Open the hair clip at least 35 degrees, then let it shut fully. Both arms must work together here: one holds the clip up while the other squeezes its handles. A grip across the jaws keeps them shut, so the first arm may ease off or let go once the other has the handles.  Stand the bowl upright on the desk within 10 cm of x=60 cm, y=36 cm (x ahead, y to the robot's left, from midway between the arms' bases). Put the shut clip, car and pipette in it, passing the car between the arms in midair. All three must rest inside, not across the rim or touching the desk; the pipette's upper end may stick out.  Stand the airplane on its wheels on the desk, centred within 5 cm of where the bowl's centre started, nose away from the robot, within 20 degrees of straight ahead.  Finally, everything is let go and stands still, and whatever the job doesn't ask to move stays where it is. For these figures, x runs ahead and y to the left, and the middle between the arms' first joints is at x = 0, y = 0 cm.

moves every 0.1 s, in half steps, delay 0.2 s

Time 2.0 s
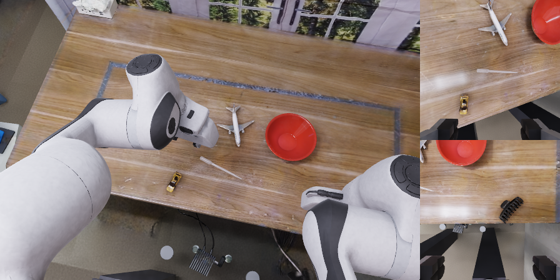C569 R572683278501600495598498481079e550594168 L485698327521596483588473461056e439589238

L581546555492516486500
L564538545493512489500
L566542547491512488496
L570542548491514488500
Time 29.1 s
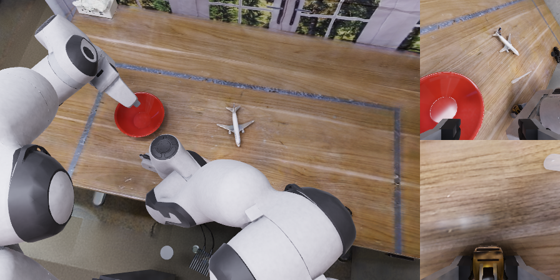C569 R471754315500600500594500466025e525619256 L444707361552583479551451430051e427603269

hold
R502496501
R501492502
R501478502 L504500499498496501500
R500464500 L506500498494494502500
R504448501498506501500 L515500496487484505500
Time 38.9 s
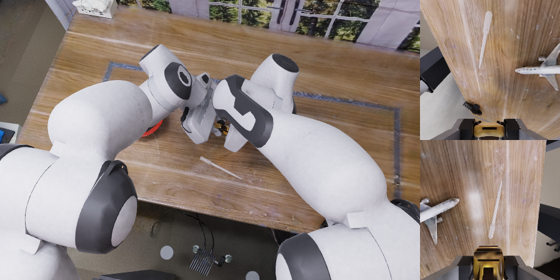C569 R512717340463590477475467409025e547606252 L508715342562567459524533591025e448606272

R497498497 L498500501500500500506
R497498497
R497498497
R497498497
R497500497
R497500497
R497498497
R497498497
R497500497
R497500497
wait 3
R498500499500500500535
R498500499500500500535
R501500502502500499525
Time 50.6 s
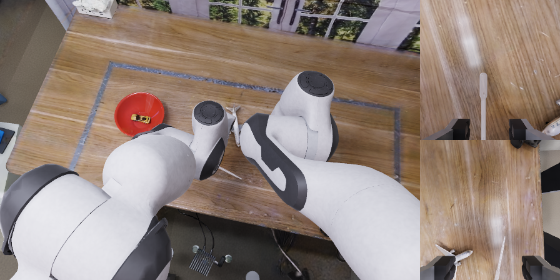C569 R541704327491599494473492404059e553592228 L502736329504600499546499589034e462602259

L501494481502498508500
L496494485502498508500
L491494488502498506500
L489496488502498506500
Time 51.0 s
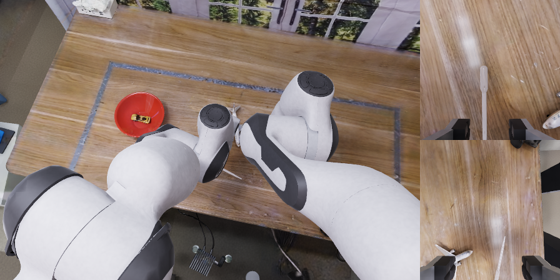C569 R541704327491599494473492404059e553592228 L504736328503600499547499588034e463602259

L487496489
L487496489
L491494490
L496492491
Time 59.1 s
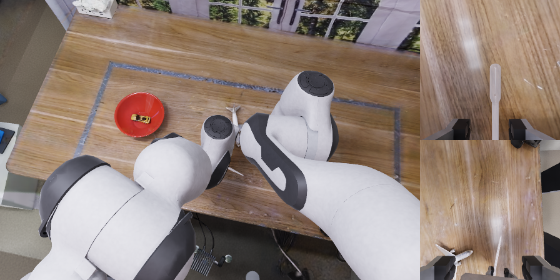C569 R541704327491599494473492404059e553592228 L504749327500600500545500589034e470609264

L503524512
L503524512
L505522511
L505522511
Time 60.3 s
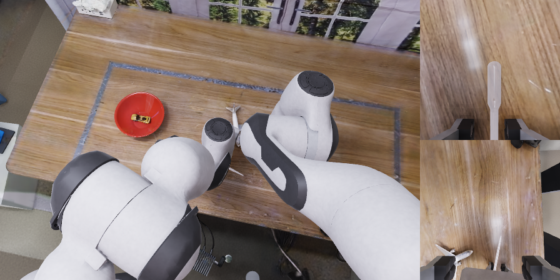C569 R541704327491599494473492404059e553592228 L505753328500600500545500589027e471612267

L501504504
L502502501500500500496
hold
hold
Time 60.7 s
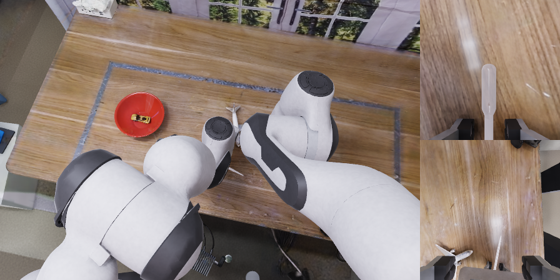C569 R541704327491599494473492404059e553592228 L505754329500600500545500589027e472613268

hold
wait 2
L499498498500500500496
hold
hold
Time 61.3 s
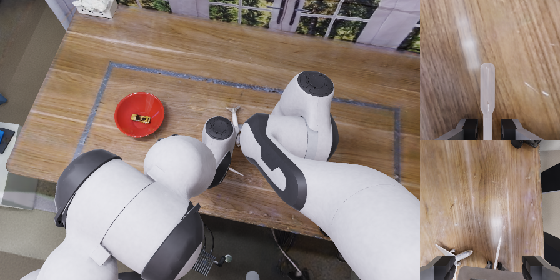C569 R541704327491599494473492404059e553592228 L505754329500600500545500589020e472613268

hold
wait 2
L498498499500498500495
L498498499500498500495
L498498499500500500495
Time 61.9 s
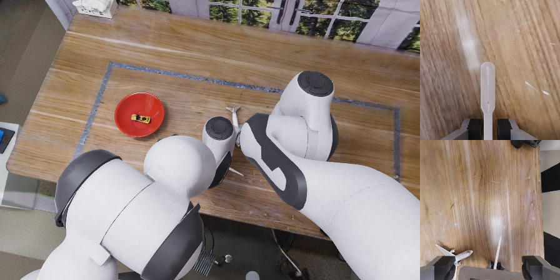C569 R541704327491599494473492404059e553592228 L505754329500600500545500589013e472613268

L498498499500500500495
L498498499500500500495
L498498499500500500495
L498498499500500500508
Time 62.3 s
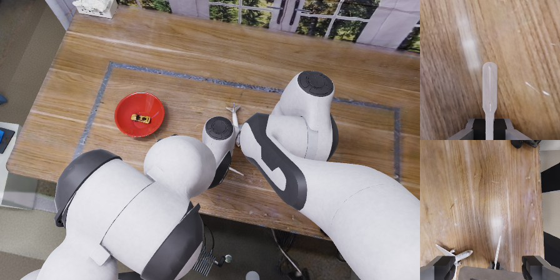C569 R541704327491599494473492404059e553592228 L505754329500600500545500589006e472613268

L498498499
L498498499
L498498499
L498496499
L498494499
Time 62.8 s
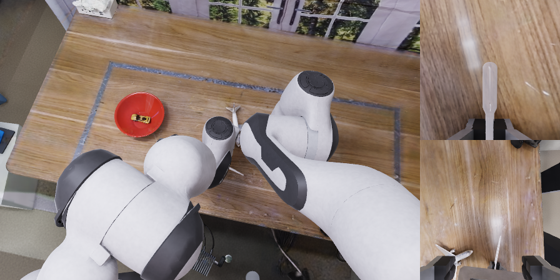C569 R541704327491599494473492404059e553592228 L505754329500600500545500589006e472613267

L498486499
L499476498
L499456498
L497438497
L495420495
L494408491
L493410487
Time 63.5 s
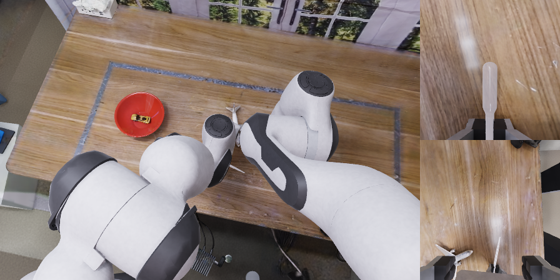C569 R541704327491599494473492404059e553592228 L506750330502600502545498589006e470611266

L494418485
L494444483497500505500
L492468484498500507500
L492486486498498507500
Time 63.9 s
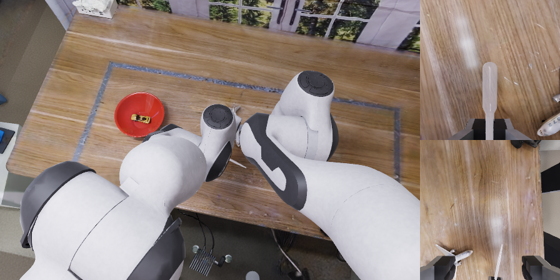C569 R541704327491599494473492404059e553592228 L506738331503600502545497589006e466605261

L493496487496498507500
L495498489496498507500
L496496491498500507500
L498494494
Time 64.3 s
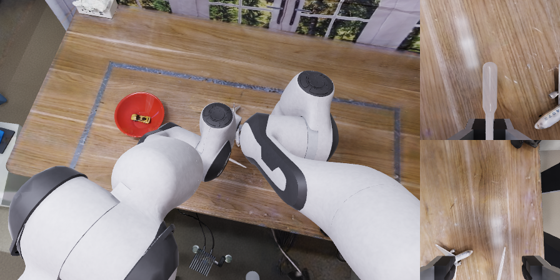C569 R541704327491599494473492404059e553592228 L505736330502600501545498589006e464603258

L499494496
L499494498
hold
hold
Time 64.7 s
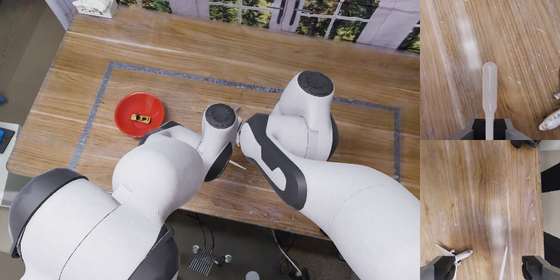C569 R541704327491599494473492404059e553592228 L505736329500600501545500589006e465603258

hold
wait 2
R509504496501498502500 L491500506499500496500
R518508489501494504500 L483498513497500495500
R540520477500488508500 L458494530495500487500
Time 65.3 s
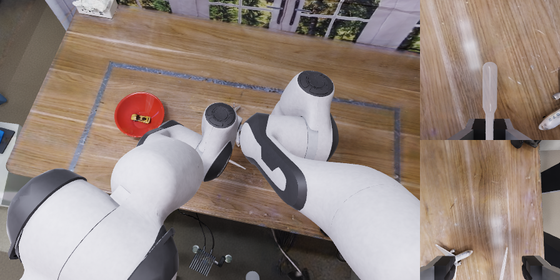C569 R541704327491599494473492404059e553592228 L505735329499600500545500589006e464602258

R561530465501484512500 L439490543491500482500
R557530465501486512500 L444490539491500482500
R564532461504484514500 L441486544491500480500
R566532458504482515500 L444484546490502478500
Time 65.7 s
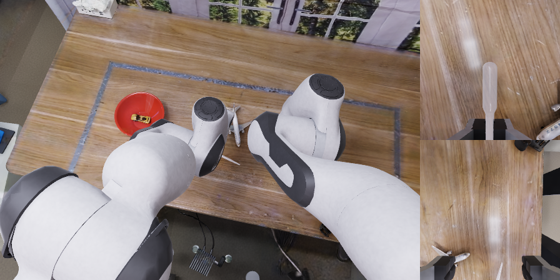C569 R545706325487599493479490403059e554592228 L499735333503600499544500590006e462602259

R570534453504480515500 L443484550489502474500
R556526463505486511500 L460488544493502479500
R558528460505484511500 L459488548493502479500
R559530458505482513500 L457488550492502477500
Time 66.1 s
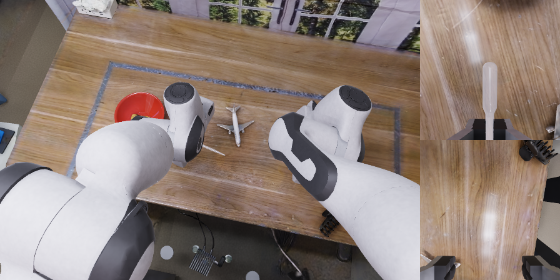C569 R555710320479597491489489401059e557592228 L488733338511599494543501590006e455601262

R568536453504480515500 L449486559491502473500
R556530461503484512500 L461490549492502477500
R559532458501484512500 L456492555492502477500
R559534458502482514500 L455496557492502477500
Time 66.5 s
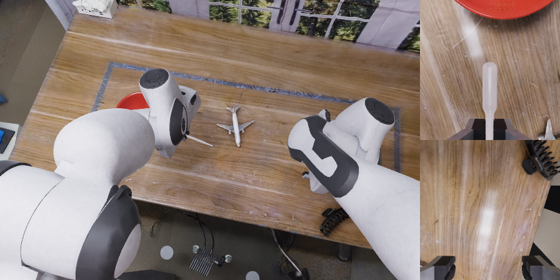C569 R564714316473596491498490401059e559592228 L479730344519598490543501590006e451601264

R566538452502480516500 L449496565491502473500
R554532461501484512500 L461504558494500479500
R558534460501484512500 L456506563494500477500
R559536458500482515500 L455506565493500475500
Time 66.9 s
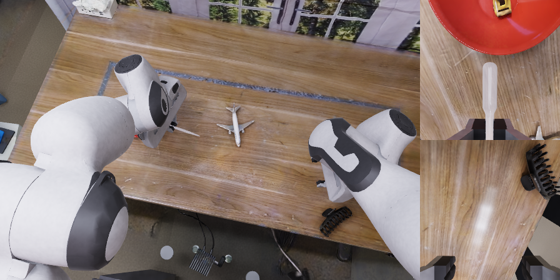C569 R574718311467594489508491401059e562593230 L470727349527595485543502590006e446602267

R567538456500478516500 L446504572491502473500
R555530465499484513500 L461506564494502479500
R560532468500484515500 L462516561496502478500
R562534469500482515500 L466524560496500478500
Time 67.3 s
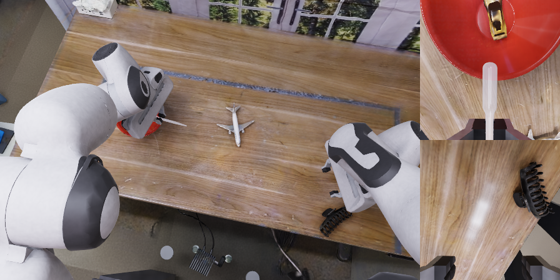C569 R581721305462592487517492402059e564594232 L462725354534592482542502591006e442604270

R571538465501478518500 L464530561496500478500
R581544460501478518500 L466548559497500480500
R583544460501478518500 L470560553498502484500
R576542466500480516500 L481566546500502485500
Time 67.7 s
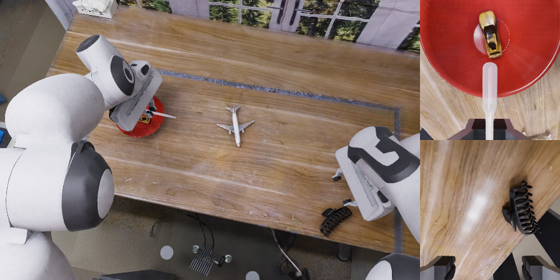C569 R592726299456588483528495404059e569597236 L454726360541589479542503591006e438608276

R554534478499484513500 L494556541501502487500
R543528483498486509500 L501556535501502487500
R535524485498486507500 L504552532503502489500
R533520483498488507500 L504550530503500489500
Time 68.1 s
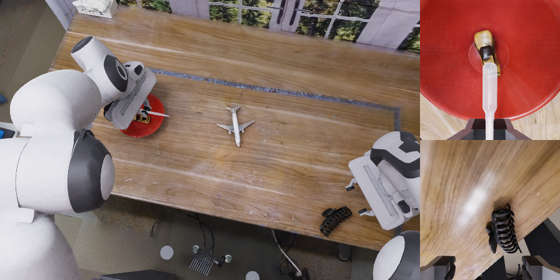C569 R602731294450584480536499407059e574600240 L449733363543587477542503591006e437613282

R533518483497490505500 L503546528504500491500
R532516481497490503500 L503542528506500490500
R525512485496492501500 L505534528506500490500
R518508489496494499500 L505532528506500490500
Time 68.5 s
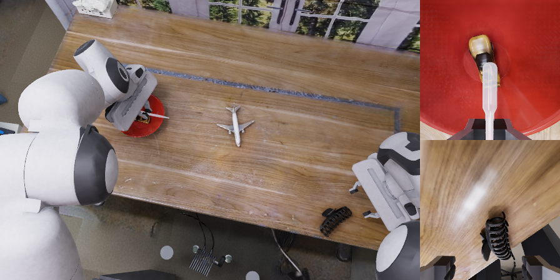C569 R606733293448583478541502409059e577603243 L449738364543587476543504590006e437617285

R510506491496496499500 L505532528506498492500
R508504492 L505534528506498492500
R508504492 L505538528508498492500
R508504492 L505534528508498492500
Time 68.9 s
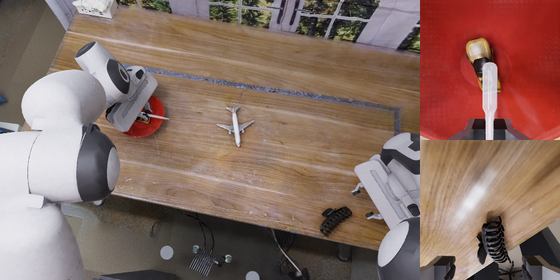C569 R607734292447582478542502409059e578604244 L449740364543587475543505590006e437618286

R508504492 L505530528508498492500
R505504495 L505524528508498492500
R503502497 L505520528508498492500
L507518527508500492500
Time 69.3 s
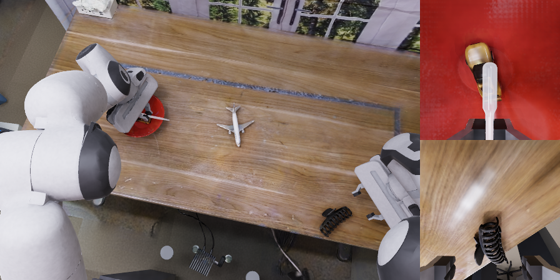C569 R608734291448582476543501410059e578604244 L448742364544586475543505590006e436620287

L507518527508500492500
L504518522507500494500
L502514514
L500508508
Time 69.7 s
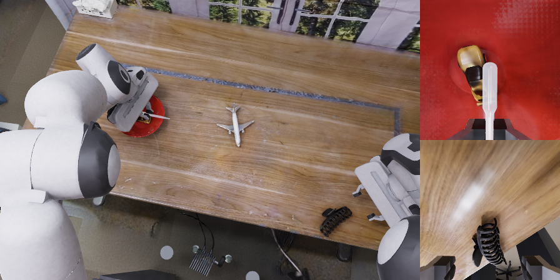C569 R608734291448582475543500410059e578604245 L449743366545586477543502590006e436621288

hold
L502496501
L502494499
L501496498
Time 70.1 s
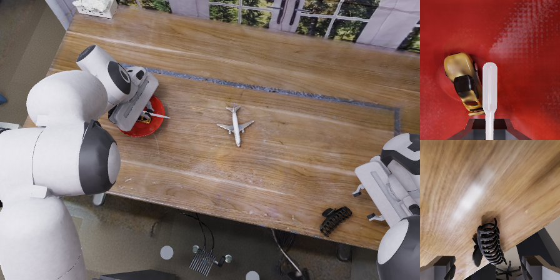C569 R608734291448582475543500410059e578604245 L449745368547586478543500590006e435623289

L499496496
L499496496
L499496496
L499496496
L499496496
L499496496
R496506499 L499496496498500501519
R493514498 L499496496498500501519
R486532493500502500500 L499496496498500501512
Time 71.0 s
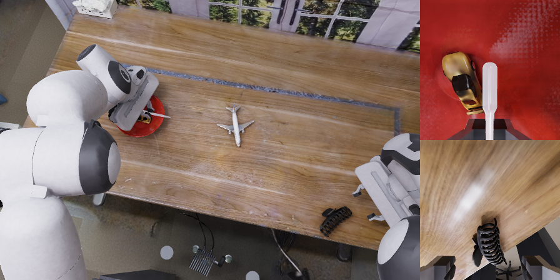C569 R608734291448582475543500410059e578604245 L449745368547586478543500590009e435623289

R479550489 L499498496
R469568485502504499500 L499498496
R463582485504506499500 L498498494
R463578485504504499500 L495492497
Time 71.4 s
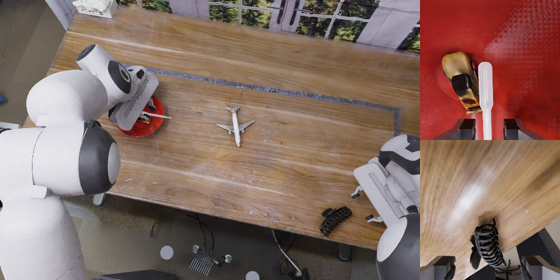C569 R607737290448581474543499410059e578605246 L449745368547586478543499590024e435622289

R465570486 L493484498
R475552490506500498500 L490458501
R480540493508500498500 L488436501498498501500
R486528495510500497500 L499416496498494501510
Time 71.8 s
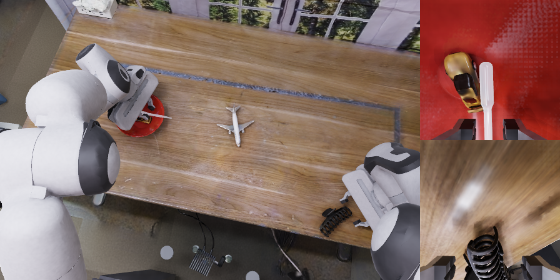C569 R602747288447581474541497409059e579609250 L449744368547586478543500590024e435622289

R489520497510498497500 L510406489496490501510
R491516498510498497500 L516418483496490501508
R493512498508498498495 L534428471494484502508
R493512498508498498495 L548436463492480502508
